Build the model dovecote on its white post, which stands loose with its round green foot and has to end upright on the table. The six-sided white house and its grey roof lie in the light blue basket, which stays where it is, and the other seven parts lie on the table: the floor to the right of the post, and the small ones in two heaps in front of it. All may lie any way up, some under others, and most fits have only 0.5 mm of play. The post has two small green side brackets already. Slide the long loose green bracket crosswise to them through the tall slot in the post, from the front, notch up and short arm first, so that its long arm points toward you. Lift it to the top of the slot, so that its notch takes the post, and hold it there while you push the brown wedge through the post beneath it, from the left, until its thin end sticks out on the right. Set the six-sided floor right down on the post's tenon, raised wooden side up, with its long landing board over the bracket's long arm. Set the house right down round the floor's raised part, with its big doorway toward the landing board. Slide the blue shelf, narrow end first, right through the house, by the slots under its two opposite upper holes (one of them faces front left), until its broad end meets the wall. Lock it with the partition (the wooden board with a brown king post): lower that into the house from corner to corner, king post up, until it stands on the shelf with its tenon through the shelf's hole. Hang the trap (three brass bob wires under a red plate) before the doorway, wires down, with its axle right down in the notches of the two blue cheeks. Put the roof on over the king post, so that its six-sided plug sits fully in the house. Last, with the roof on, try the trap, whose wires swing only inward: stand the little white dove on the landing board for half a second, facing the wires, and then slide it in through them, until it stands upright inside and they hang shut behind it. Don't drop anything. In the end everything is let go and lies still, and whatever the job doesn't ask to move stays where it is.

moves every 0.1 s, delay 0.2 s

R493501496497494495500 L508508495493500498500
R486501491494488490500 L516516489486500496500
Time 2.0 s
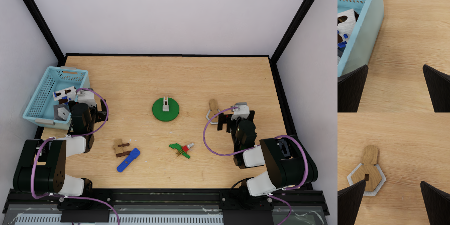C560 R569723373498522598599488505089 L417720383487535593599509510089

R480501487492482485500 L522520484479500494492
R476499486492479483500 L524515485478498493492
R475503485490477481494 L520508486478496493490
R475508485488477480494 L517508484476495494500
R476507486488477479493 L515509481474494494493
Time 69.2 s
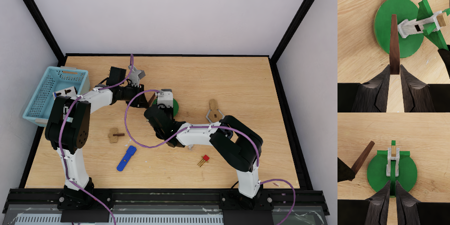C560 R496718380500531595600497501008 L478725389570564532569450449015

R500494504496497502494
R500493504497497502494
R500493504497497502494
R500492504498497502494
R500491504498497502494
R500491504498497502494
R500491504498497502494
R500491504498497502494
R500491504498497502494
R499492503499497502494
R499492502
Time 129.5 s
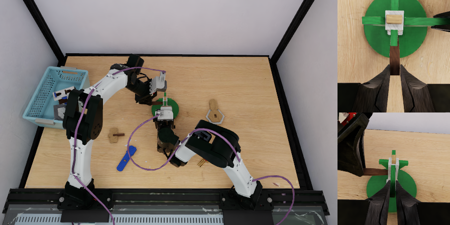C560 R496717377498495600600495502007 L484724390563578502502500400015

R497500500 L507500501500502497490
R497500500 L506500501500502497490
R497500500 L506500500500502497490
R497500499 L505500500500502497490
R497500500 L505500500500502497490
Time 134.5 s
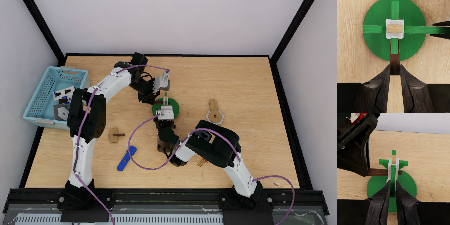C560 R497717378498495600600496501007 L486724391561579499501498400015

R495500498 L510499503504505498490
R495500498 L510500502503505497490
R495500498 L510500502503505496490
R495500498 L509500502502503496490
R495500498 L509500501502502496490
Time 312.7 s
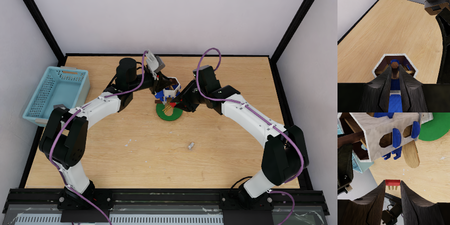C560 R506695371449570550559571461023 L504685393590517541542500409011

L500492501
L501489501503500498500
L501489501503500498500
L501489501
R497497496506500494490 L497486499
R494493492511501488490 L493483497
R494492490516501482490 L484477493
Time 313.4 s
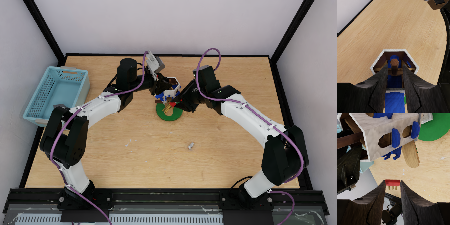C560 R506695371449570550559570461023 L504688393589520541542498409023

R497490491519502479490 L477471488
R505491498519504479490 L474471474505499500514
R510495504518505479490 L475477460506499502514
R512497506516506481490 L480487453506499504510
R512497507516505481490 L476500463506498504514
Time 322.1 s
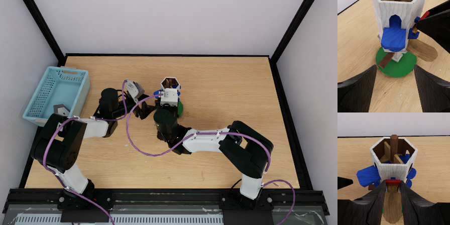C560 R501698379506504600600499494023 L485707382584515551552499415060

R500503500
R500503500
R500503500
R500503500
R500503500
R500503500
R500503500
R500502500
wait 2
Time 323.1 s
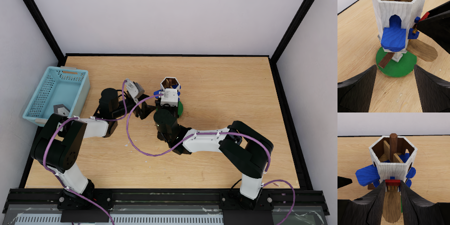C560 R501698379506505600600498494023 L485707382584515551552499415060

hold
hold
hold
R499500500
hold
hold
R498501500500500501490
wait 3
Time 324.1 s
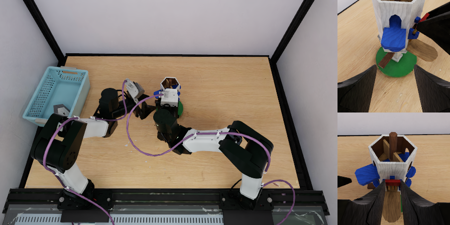C560 R501699379506505600600499494023 L485707382584515551552499415060

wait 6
R499500500500500501490
R499501500
hold
hold
hold
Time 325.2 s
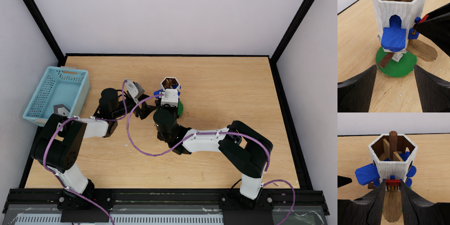C560 R501699379506505600600499494023 L485707382584515551552499415060

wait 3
R499500500
R498499500501500501490
R498499500
R498498500
R498498500
R498498500
R498498500
R498498500
R498498500
R499498499
R499498499
R499498500
R499498500
R499498500
R499498500
hold
hold
R499498500500499501490
R499498500
R499497499
R499497499
R499497499
R500497500
R500497500
R500497500
R500497499
R500497500
R500497500
R500497500
R500497499
R500497500
R501498500
R501498500
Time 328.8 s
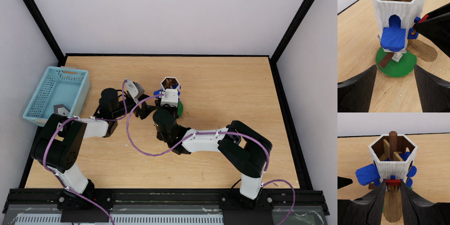C560 R501699379507505600600500493023 L485707382584515551552499415060

R500498499
R500498499
R501498500
R501498500501500500514
R501498500501500501512
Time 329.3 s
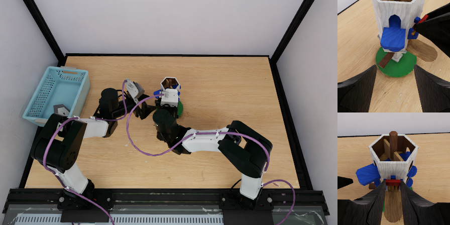C560 R501699379507505600600501493023 L485707382584515551552499415060

R500499500501500500512
hold
hold
hold
R502501500
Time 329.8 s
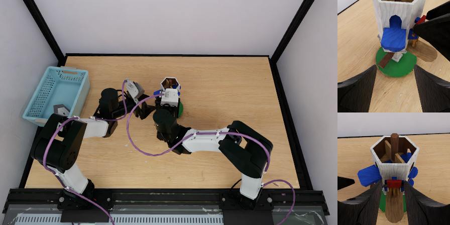C560 R500698379506505600600502494034 L485707382584515551552499415060

R502502499
R502503499
R502503499
R502503500
R502504500
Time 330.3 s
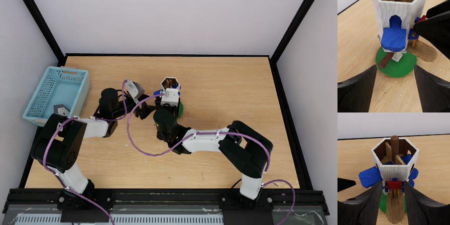C560 R500697379506504600600502494034 L485707382584515551552499415060

R502503499
R502504499
R502503499
R502503500
R502503500
R501503499
R501503499
R500502500
R501502500
R500501500
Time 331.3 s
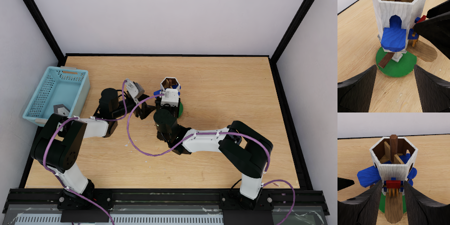C560 R501698379506504600600501494034 L485707382584515551552499415060

hold
R499498496500500500506
R498495492500499500506
R498490482500499500509 L492501503493496502500
R497484473500499500505 L483503506487491504500
R498483477 L474502507481487506500
R500485486 L468494509480484506500
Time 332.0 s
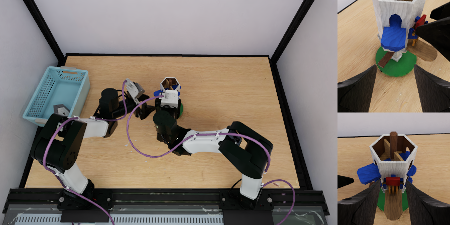C560 R500698377506504600600500494043 L485708382584518551552497415060

R504494495 L461490510479483506500
R504500499 L457493507477483507500
R503500500 L452498502475484507500
R502500500 L449500499474484507500
R502499500 L463500495480488505500
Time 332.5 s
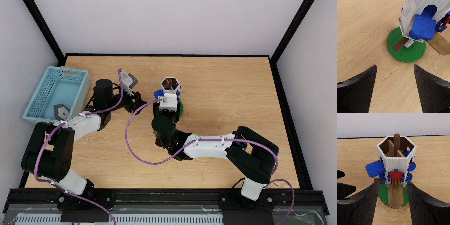C560 R499694372505503600600501495044 L473707386572536559567485428060

R501498500 L463498493481489505500
R501497500 L462495492482490505500
R501497500 L465492494484491504500
R500498500 L458488497485490505500
R500499501 L458491493484491505500
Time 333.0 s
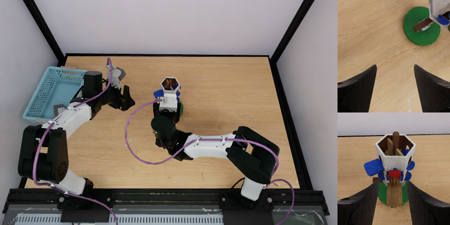C560 R499694371505504600600500495044 L458708386559555559579474445060

L461494492485492505500
L457497491484492506500
L456502490482492506500
L457503489482493505500
L455501489482492505500
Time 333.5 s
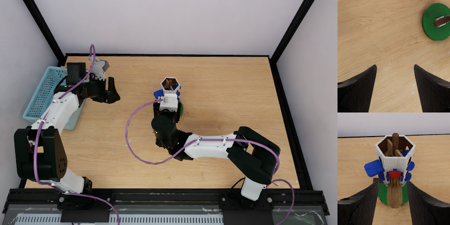C560 R499694371505504600600501495044 L441704387547567557588470462060

L454500487481492505500
L457499487482493505500
L455500486482493505500
L455502484481493505500
L457502483481493505500
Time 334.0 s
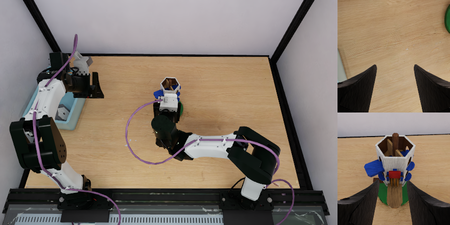C560 R499694371505504600600501495044 L425703387537578550593470477060

L455502483481492505500
L455502482480492504500
L458502482481493504500
L457503481481492504500
L457505479480492504500
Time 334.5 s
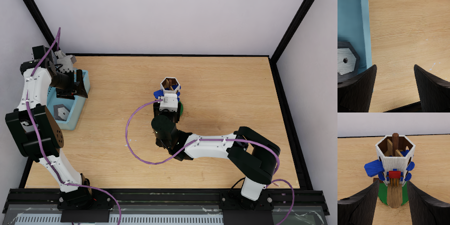C560 R499694371505504600600501495044 L407704387527588539596473495060

L462504479481493503500
L460506480480492503500
L464507478480492503500
L468506478481493503500
L478504479485495501500
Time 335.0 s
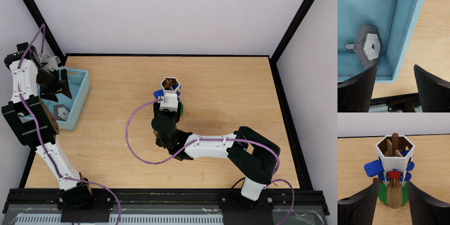C560 R500694372505504600600501495044 L390706385517595526597479511060

L483503479486495501500
L487502481487495500500
L487502484488495500500
L488503485489495500500
L492502484490496499500
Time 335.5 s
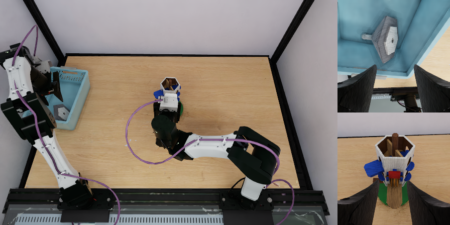C560 R500694372505504600600501495044 L381709383512598514597485519060

L494500485491496499500
L494499486492496499500
L493499487492496499500
L493501487492495499500
L494501487492495499500
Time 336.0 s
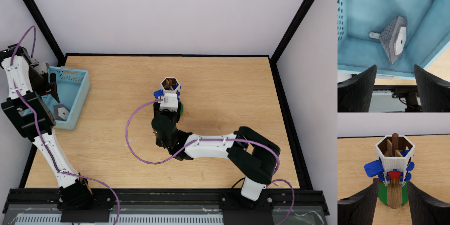C560 R499694372505504600600501495044 L377711382510599509597488522060

L498499487493496499500
L500497488494497498500
L501496489495498498500
L502496489495498498500
L502498489495498498500
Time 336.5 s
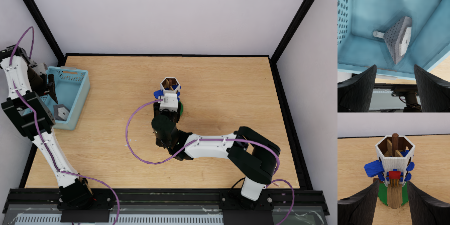C560 R499694372505504600600501495044 L375712382509599507596490525060

L502499490496498498500
L501499493497499498500
L500499496
hold
hold
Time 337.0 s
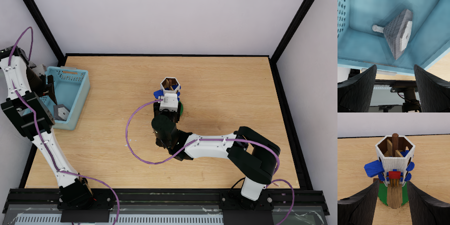C560 R499694372505504600600501495044 L375711379510599503596489527060

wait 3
L503510501
L505520502
L506528501501500501500
L505524504503499502500
L502513508507499504500
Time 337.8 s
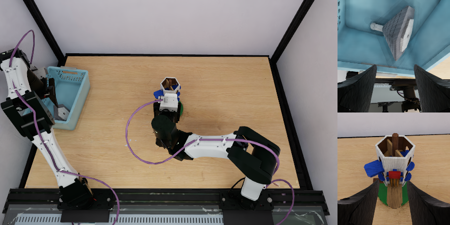C560 R499694372505504600600501495044 L376716377513599498595488528060

L500504512509499505495
L500499511509500505495
L501497510508500504500
L502495508506500504500
L503495507505500503500
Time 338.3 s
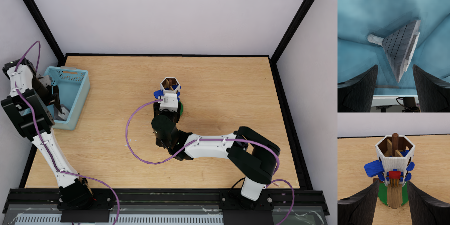C560 R499694372505504600600501495044 L376726377513599498595488530056

L503496507505501503500
L504498505504501503500
L505499505504501502500
L505496505504501502500
L504494506505501502500
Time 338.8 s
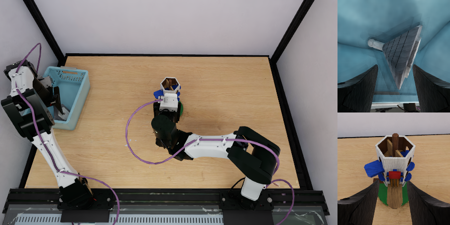C560 R499694372505504600600501495044 L376728377513599499595488530056

L504493506505501503500
L504492506504501503500
L503492506504501503500
L503491506504501503500
L503491505504501502500
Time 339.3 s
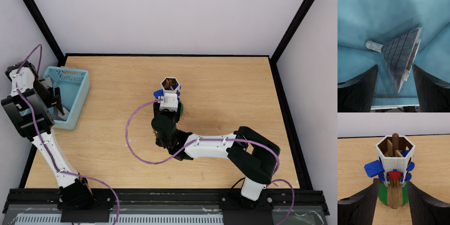C560 R499694372505504600600501495044 L377729377513599500595488530056

L503492503503501502500
L501494502
hold
L500503499
L500504498
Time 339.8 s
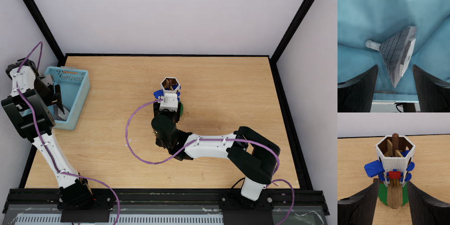C560 R499694372505504600600501495044 L377726379510599504595489529056

L500504498
L500503498
L500503499
L500503499
L500503499
L500503499
L500503499
L500503499499500499460
L500503499499500499460
L500502499499500499460
L500503499499500500471
L500503499499500499470
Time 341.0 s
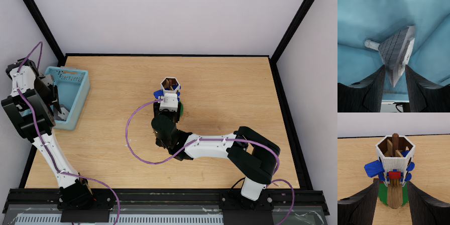C560 R499694372505504600600501495044 L378726379510599504595489529031

L500503500499500500470
L500503500
L499502500
L499503500
L499503500
L499503500
L500502500
L500502499
L500502499
L500502499
L500502499
L500502499
L500502499
L500502499
L499498501
L499494502
L498489503
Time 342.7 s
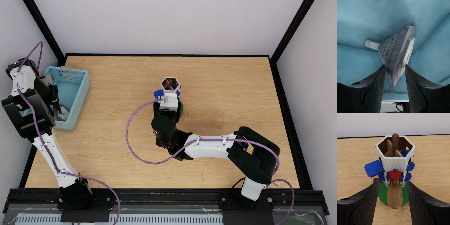C560 R499694372505504600600501495044 L377726379510599503595489529031

L498486504
L498481505
L498478506
L498478505503500501490
L499479504504500501490
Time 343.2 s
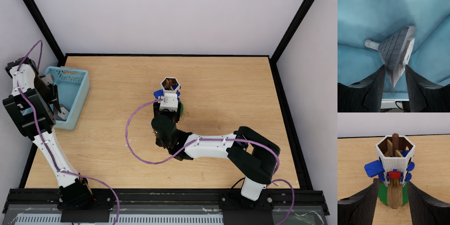C560 R499694372505504600600501495044 L377726379511599500595489529031

L502480501503500500490
L502481500503500500490
L502481501503500500490
L502481502504500501490
L501482502504500501490
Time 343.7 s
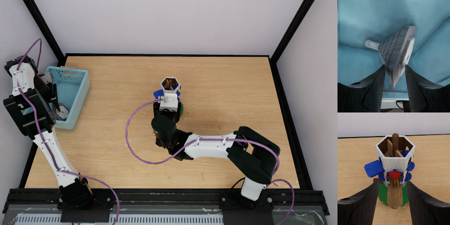C560 R499694372505504600600501495044 L376725380511599500595490529031

L501485501503500501490
L500485501503500501490
L500486502504500501490
L500487502504500501490
L500491502503500501490
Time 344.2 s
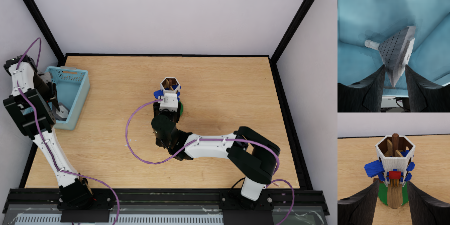C560 R499694372505504600600501495044 L376723380510599501595490529031

L500498501
L501504501
L501507500
L501507500
L501507500
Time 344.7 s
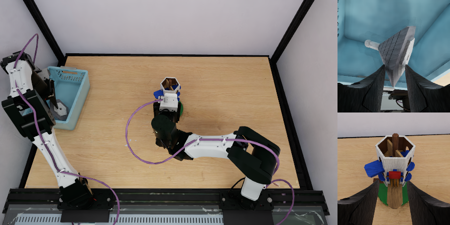C560 R499694372505504600600501495044 L376719381509600504595490529031

L501506500
L501506500
L501506500
L501506500
L501506499
L501506499
L501505499
L500504499
L500503500
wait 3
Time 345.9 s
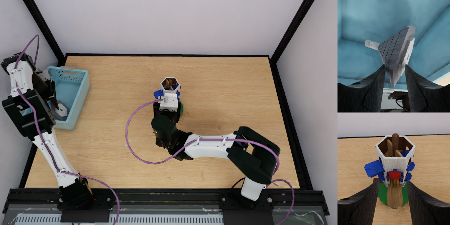C560 R499694372505504600600501495044 L376721380510599503595490529031

L500484502503504503490
L501469503504507506490
L501467503505508507490
L501453503507511510490
L501443501508513512490
L500442500508512512490
L500435499510513514490
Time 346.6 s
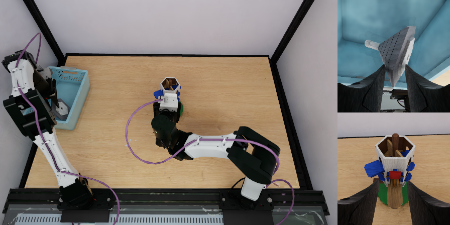C560 R499694372505504600600501495044 L378718382509600504597491524031

L502434496510514514490
L503441493508513513490
L505439492509514515490
L506438490509515516490
L506441490509515516490
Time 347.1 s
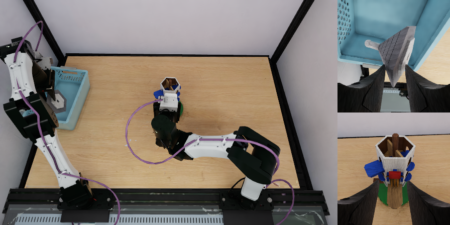C560 R499694372505504600600501495044 L380703382501599512599498511031

L507440486510516517490
L507440483511517518490
L504450484509515516490
L503455480510516518490
L502460478511518519490
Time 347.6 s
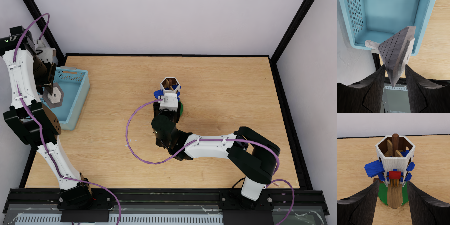C560 R499694372505504600600501495044 L384686379491597522599510494031

R486505496496494500500 L502469471511519521490
R471509493492489500500 L501469472515520522490
R469510493492488500500 L497472483515516520490
R463512491488485499500 L497481483516516520490
R462517490485483498500 L497492483516516520490
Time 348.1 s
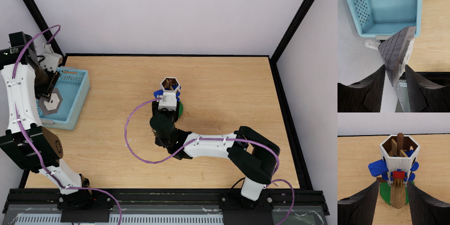C560 R496693372502506600600502498044 L389678366484594532594524476031

R466516490487485498500 L497499486513514518490
R469513492486486498500 L501499487514514518490
R474513493485487498500 L502498494516514518490
R474511496484487498500 L506508492516514518490
R475508497484486498500 L511512490514513517490
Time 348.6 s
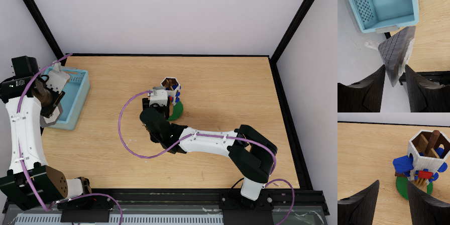C560 R485695372486519597599504513044 L392681354479587544585538464031

R480509501484487497500 L513510495516512517490
R483511503483488496500 L515510499516511517490
R489511501487491496500 L507502506514506514490
R489512499487491496500 L509502508513504513490
R490513498486490496500 L512502511514503513490
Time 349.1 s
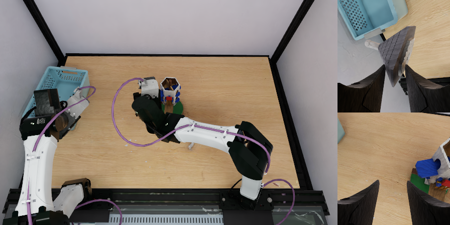C560 R476694373471535589596507528044 L403694344479581555571551451031

R487511501485489496500 L521510509515505513490
R491508501488492498500 L514504507514501510490
R491510498488492498500 L514499510515499509490
R490513495487491497500 L516498514516497508490
R486513496485489497500 L525504514516499509490
